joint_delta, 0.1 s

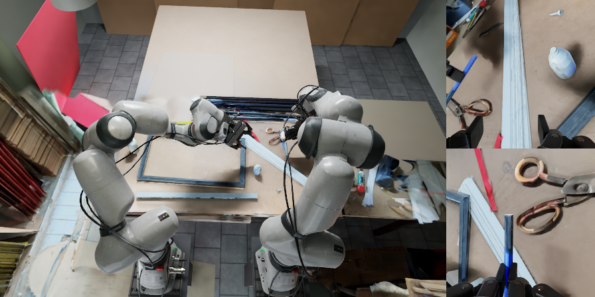R joints -14 30 -5 -110 35 116 -49, 544 -317 91, -11 55 -83, 10 -82 -56, 8. L joints 36 55 -63 -122 3 159 129, 510 -133 113, -10 -72 -69, -63 58 -51, 64. Camera -136 9 1169, 50 -1 -87, 2 -100 3

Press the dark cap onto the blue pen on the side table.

R497508484514478512507492 L511520498500470465473505
